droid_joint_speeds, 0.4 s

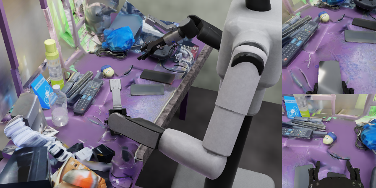R joints -9 14 2 -125 9 61 6, 462 -215 137, 79 13 -60, 17 -98 1, 70. L joints -9 36 22 -90 -4 26 -52, 446 133 19, 34 -64 -69, -88 -47 0, 66. Camera 27 1017 930, 26 -74 -62, -94 -34 0

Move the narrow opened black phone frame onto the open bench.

[0.00, 0.00, 0.00, 0.00, 0.00, 0.00, 0.00, 0.00, 0.63, -0.21, -0.41, -0.62, -0.08, 0.54, 0.76, 0.27]
